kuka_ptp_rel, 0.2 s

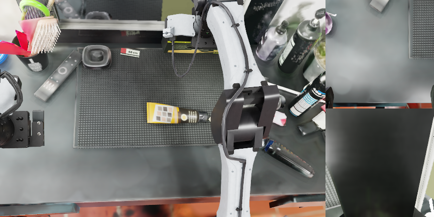R joints 5 136 134 -74 7 -83, 518 -204 129, 27 -10 -96, 96 -3 27, 28. L joints -3 66 69 -71 -2 -3, 244 224 209, 37 2 -93, 1 -100 -2, 98. Camera 9 -16 864, 38 -9 -92, -5 -100 8

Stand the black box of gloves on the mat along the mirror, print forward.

R: PTP_REL {A1 0.04, A2 -0.23, A3 -0.41, A4 0.27, A5 0.04, A6 0.33}
R: GRIP(15.2)
L: GRIP(98.2)
